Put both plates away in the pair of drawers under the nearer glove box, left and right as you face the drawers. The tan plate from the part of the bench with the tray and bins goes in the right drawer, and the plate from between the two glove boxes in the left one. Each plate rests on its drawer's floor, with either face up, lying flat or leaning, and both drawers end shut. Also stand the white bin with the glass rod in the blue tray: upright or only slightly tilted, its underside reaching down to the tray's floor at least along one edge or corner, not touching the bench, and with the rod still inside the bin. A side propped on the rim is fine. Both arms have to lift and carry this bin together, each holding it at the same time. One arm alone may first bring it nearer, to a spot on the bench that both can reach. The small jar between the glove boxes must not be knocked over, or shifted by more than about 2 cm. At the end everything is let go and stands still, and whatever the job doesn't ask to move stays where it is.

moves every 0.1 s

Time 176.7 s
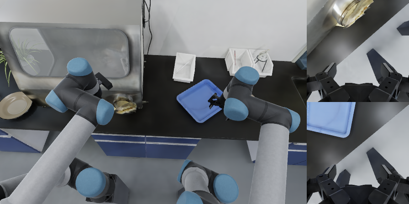C557 R582688355499600501574502432085 L434686361502600503572501431085

R496502501501499499460
R493503501503497499460
R483508502507494497460
R476512503510491496460
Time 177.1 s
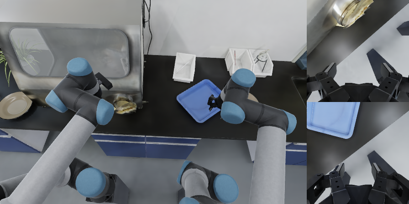C557 R578690356502600507577503436050 L434686361502600503572501431085

R462518505514487494460
R456521506517484493460
R449523507519482492466
R448524507520481492482
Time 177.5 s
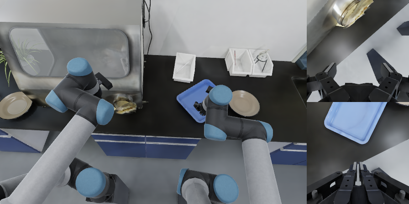C557 R562697359508595530589507454003 L434686361502600503572501431085

R447525506520482492495
R447527504520482492500
R448529502519483493500
R448532499518483493500
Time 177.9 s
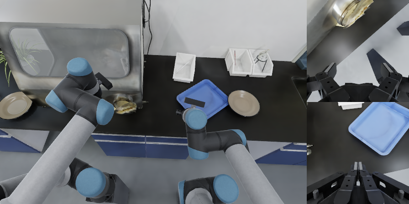C557 R543706362507583555597506477001 L434686361502600503572501431085

R449534495517485495499
R449537493517486495499
R450540489516487497499
R451542487516487498499
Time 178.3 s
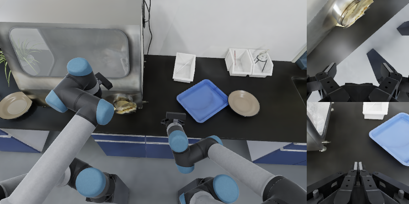C557 R524718361500568573600503496001 L434686361502600503572501431085

R451545482515488499499
R452547480514488499499
R452549477513489500499
R453550477513489501499
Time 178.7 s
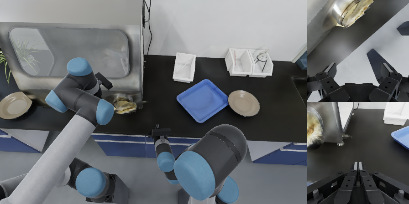C557 R505734355489553584599502512001 L434686361502600503572501431085

R453550479512490502499
R454551481512490501499
R454552485511490501499
R455553487511490501499
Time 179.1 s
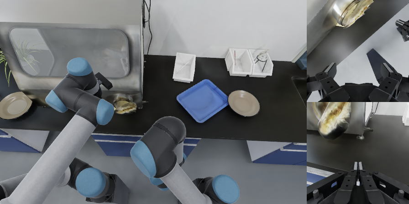C557 R488753350477539589597501525001 L434686361502600503572501431085

R456553491510490502499
R458552493509491502499
R466545496507492502499
R472538497505493501499
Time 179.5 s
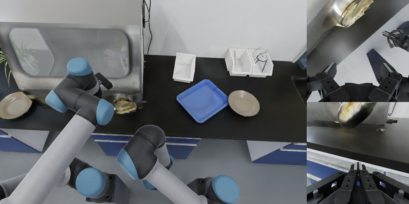C557 R473770348466528590593501535001 L434686361502600503572501431085

R483525498503495501499
R488517499502497500499
R495508499
R498505499
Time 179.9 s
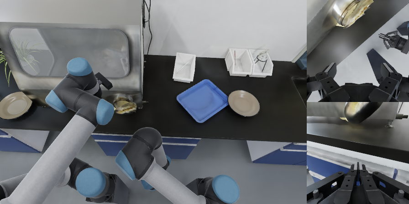C557 R469775349462526589592500539001 L434686361502600503572501431085

R501502498
R501502499
R501502499
R501502499
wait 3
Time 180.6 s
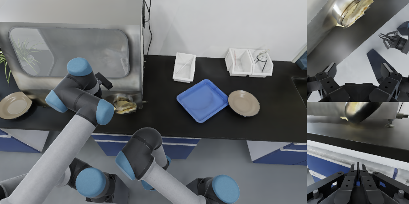C557 R469776348462526589592500539001 L434686361502600503572501431085

R501502505 L494501499500500501460
R501503510 L489503498501501501460
R501506522 L474506496502501502460
R500508530 L463509495503502503472
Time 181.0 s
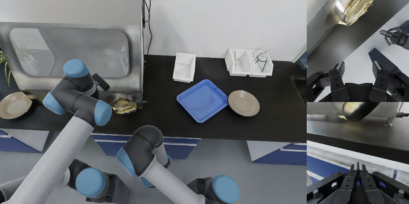C557 R469777353462526589592500539001 L429688360500600505571503430049

R500509532 L444513493504502505485
R500508527 L435516492505503506500
R501506520 L426518490505503507500
R500506517 L426518490505504507500
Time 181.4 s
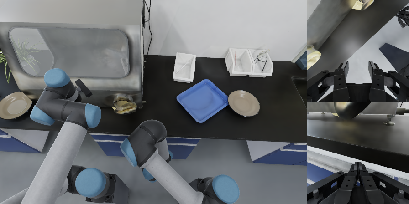C557 R470780362462526589592500539001 L405693358493599511568513428040

R500504510 L425518490505504507500
R500504505 L425519490506504507500
R500503501 L425520491506503507500
R500503500 L425521491506504507500
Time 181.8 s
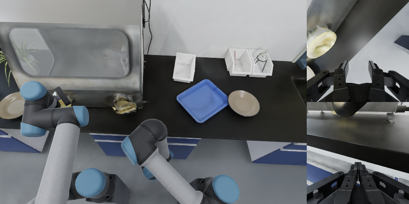C557 R470782364462526589592500539001 L377700356486597520563525426040

R499502500 L426522493506504507500
R500503500 L427524494507505507500
R500503499 L428526497508505507500
R500504497 L429527498509506507500
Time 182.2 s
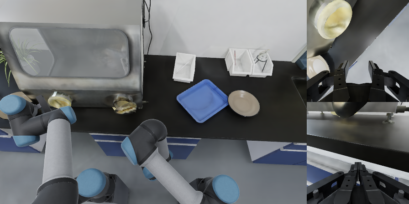C557 R470782364462525589592500539001 L350708356479593531556537426040

R500504494 L430529501510506507500
R500505491 L430530502510506507500
R500505487498500499499 L431532504511507507500
R500505484497500498499 L431532505511507508500
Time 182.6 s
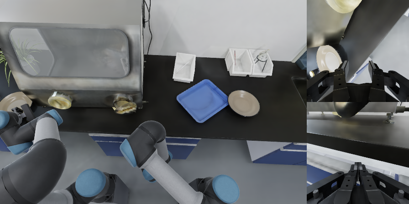C557 R470782361463525589592500539001 L324719358474585545546552428040

R500505481496500498499 L432533507512508508500
R500505481496500498499 L432533508512508508500
R500505481496500498499 L433533509513508507500
R500505482496499497499 L435531509513507507500
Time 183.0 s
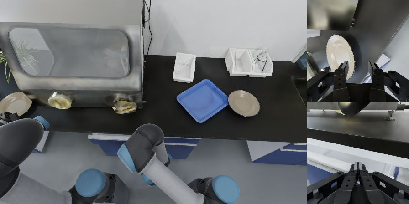C557 R469782354463529588592501538001 L300731362472574561533567434040

R500505484497499497499 L444527507511506506500
R500505487497499498499 L453523505508505506500
R500505491 L469515504505504504500
R500505494 L479510503504503503500
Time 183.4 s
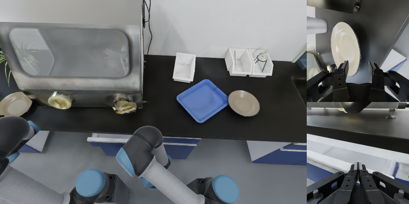C557 R469782351463531588592501539001 L284738365472566570525575439040

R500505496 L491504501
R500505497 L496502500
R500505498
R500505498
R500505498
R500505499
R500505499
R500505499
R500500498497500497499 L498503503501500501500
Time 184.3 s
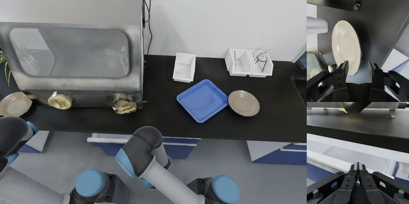C557 R469782350463531588592501539001 L283739365472564571524577440040

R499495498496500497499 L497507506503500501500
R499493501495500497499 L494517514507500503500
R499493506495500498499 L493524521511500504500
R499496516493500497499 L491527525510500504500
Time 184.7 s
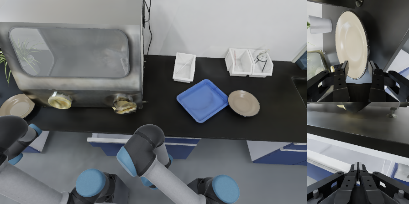C557 R469780351464538585592500539001 L281745370469556577521583448040

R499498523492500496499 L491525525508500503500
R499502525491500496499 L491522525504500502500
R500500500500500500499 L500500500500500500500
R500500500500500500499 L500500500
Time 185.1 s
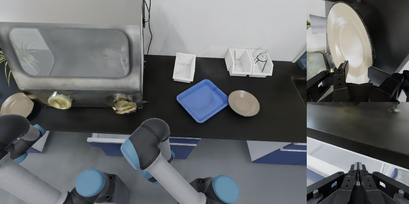C557 R469781355466545583592499539001 L278752376468552579519586452040

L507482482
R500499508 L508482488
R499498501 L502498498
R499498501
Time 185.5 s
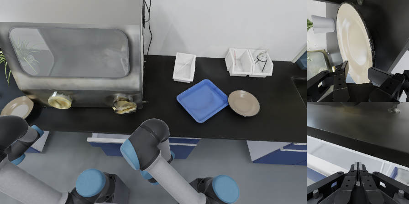C557 R469781356466545582592499539001 L279747372468553579519585451040

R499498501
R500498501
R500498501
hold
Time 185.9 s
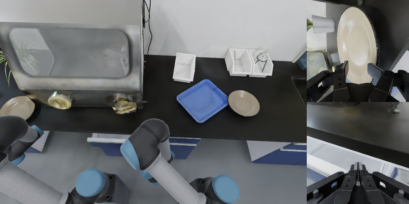C557 R470781356466545582592499539001 L279747372468553579519585451040

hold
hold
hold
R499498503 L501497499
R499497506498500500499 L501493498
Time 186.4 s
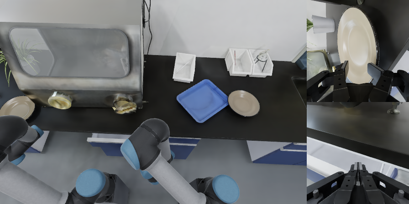C557 R469780357466545582592499539001 L280746372468553579520585451040

R499500510496500499499 L504490494498500499500
R499504511495500499499 L506489491
R499508509496500499499 L514487481495500498500
R499509507497500499499 L519486474493500497500
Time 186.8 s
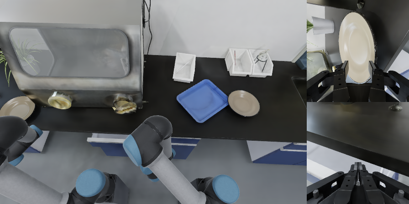C557 R469782360466550580592500539001 L283743367470557577521582447040

R500506502 L523486469492500497500
R500504497 L522486471493499497500
R500502490499498499499 L516490478495499498500
R500502485499497499499 L510492485496499499500
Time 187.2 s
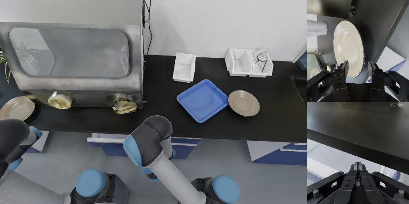C557 R469783359466551579592500540001 L291739358472564571524577440040

R501502478499496499499 L503497493
R500501474499496500499 L500498496
R501502466498494499499 L498500499
R501503462498493499499 L499500499
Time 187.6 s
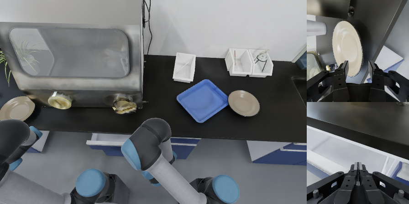C557 R469782350461552576589500545001 L291738357472565570524576440040

R501503455498491499499
R500503452498491499499
R500503448498490498499
R500504449498490498499
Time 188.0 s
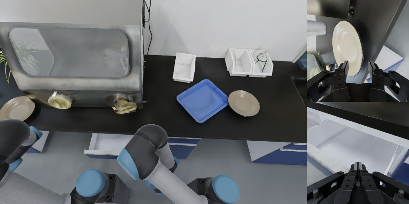C557 R468782333453554570584500555001 L291738357471565570524576440040

R501504452498490498499
R501504456498491498499
R502504462498492498499
R502504466498493498499
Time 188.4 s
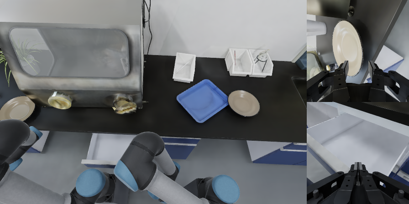C557 R467782318447556564577500564001 L291738357471565570524576440040

R502504474499494498499
R501504478499495498499
R501504485499497499499
R502504488
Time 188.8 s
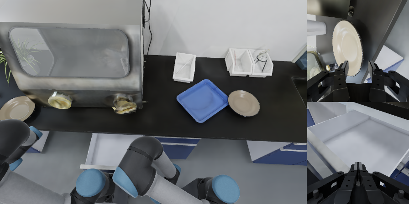C557 R467782312444556561574500567001 L291738357471565570524576440040

R502500494
R502497497
R501490500
R501484501
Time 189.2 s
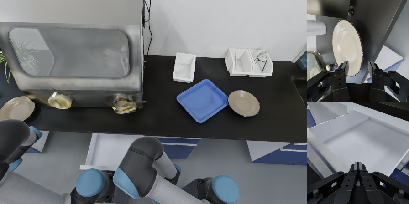C557 R467780311444557560574501568001 L291738357471565570524576440040

R501485501
R501489501
R501496501
R501498500
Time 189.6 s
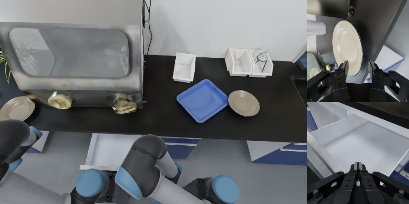C557 R467776312444557560574501568001 L291738357471565570524576440040

hold
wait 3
R503500504501501500499 L498504502502500500500
R506500508502502501499 L497507505503500501500
R515501520504506502499 L494518513507501503500
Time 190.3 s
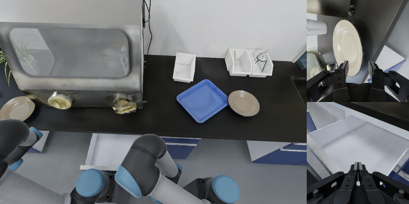C557 R468775313445555562575500566001 L290740358471563572524578442040

R522501528505509503499 L493525519510501505500
R533501542508513505499 L491530523511501504500
R538501549509516506499 L491527524508500503500
R543502555510518507499 L491524524505500502500
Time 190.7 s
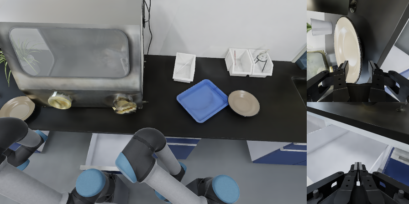C557 R481775328453545576585499553001 L287750365468552579520585451040

R543502556510518507499 L492521525503500501500
R536503551510514506499 L494515520
R528504546508511504499 L495511516
R515506540506506503499 L498505509500501500460
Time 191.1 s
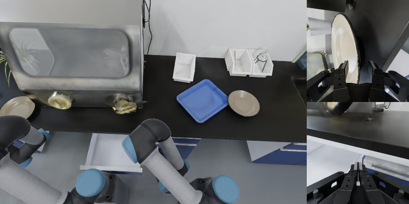C557 R493776346465533588593500538001 L284755372468551580519586453039

R509507539505504503499 L500502505500501500460
R503508536505501502499 L502499502500501500463
R502508535504501502499 L502499501500500500477
R500508527 L502499501500500500491
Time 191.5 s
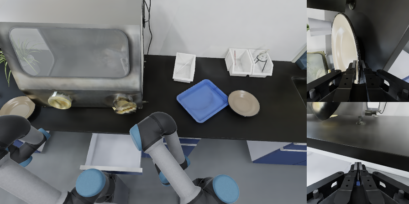C557 R495778359466527590594500535001 L284755372468550580519586453008

R500508520 L501500501499500500492
R501507511 L501500501499500500492
R501507508 L501499501500500500492
R501506504 L500496500
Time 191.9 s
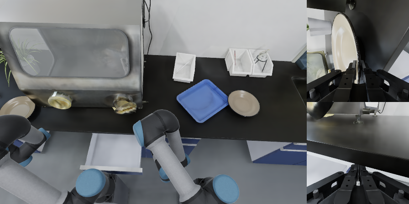C557 R496780363466526590594501535001 L284755372468551580519586453008

R500506501 L499492500
R500505499 L496485499501498500492
R500505499 L494479498502496500492
R500504498 L495475497500490497493
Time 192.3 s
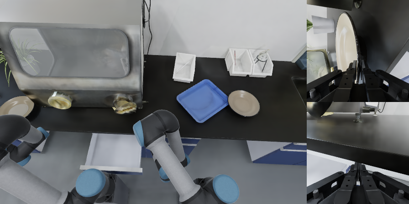C557 R495781364466526590594501535001 L283750372465550579521586455007

R500504497 L497473498498487494493
R500504494 L499475499497485492493
R500504492 L500477499498486492493
R500503488499500499499 L501483499499490495493
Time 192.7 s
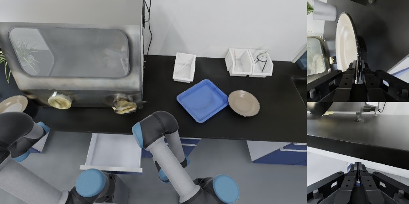C557 R495782362466526590594500535001 L282742371457557570537582457007

R500502485 L501487500499494497493
R500502482497499498499 L500493501
R500502480497500499499 L500495501
R501502481497500499499 L500497500
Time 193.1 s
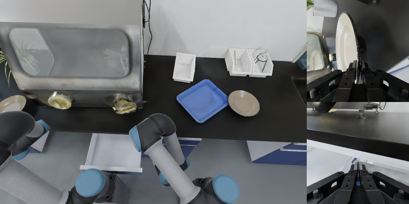C557 R495782355466529589593500536001 L282741371456558568540581457007

R500501482498500499499 L500497500
R501501486498500499499 L500497500
R500501487498500499499 L500498500
R500501492
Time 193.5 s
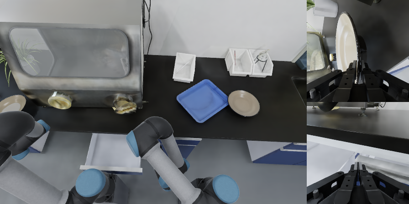C557 R495782350466532589593500536001 L282740371456558568540581457007

R500501494
R500500498
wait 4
R500496499
R500491499
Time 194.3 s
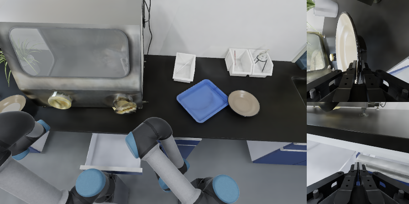C557 R495781349466532589593500536001 L282740371456558568540581457007

R500490504
R500492509502500501499
R500496519504500502499
R500498525506500503499
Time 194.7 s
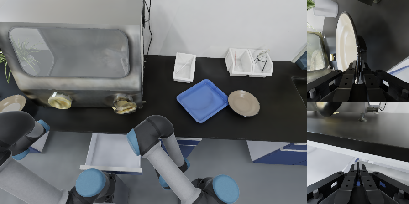C557 R495779354466529590593500536001 L282740371456558568540581457007

R500503524504500502499
R500505519
R500506512
R500505508
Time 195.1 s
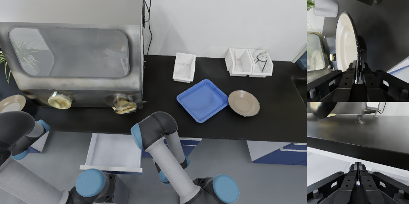C557 R495780360466526590593501535001 L282740371456558568540581457007

R500505503
R500504501
R500504500
R500504500
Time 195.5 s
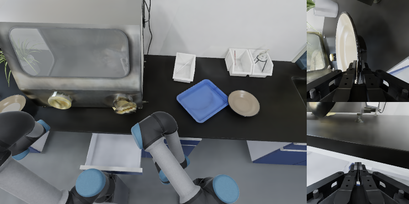C557 R495781360466526590593501535001 L282740371456558568540581457007

R500504500
R500504499
R500504498
R500504497
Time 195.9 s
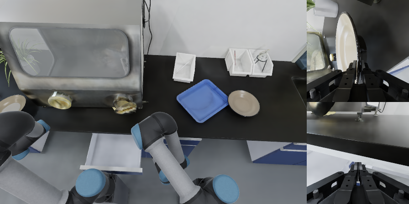C557 R495782360466526590594501535001 L282740371456558568540581457007

R500504494
R500504491
R500504487498500498499
R500504484496500498499
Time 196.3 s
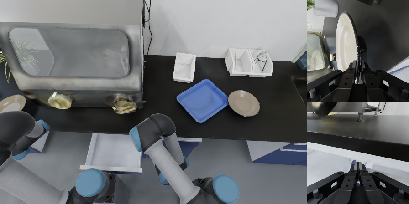C557 R495782357466526590594500535001 L282740371456558568540581457007

R500504483495500497499
R500504483496500498499
R500504486496499498499
R500504488497499498499
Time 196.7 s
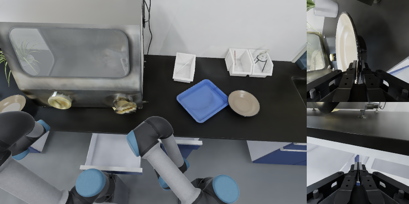C557 R495782351466530589593500535001 L282740371456558568540581457007

R500504492497500498499
R500504494
R500504497
R500504498
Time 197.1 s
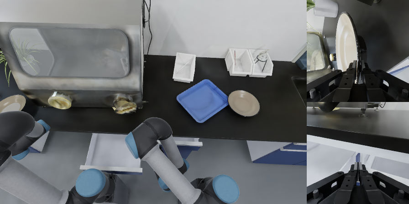C557 R495781350467531589594500535001 L282740371456558568540581457007

R500504499
R500504499
R500504499
R500504499
R500504499
R500504499
R500499498498499499499
R500494498496499498499
R500493502495499498499
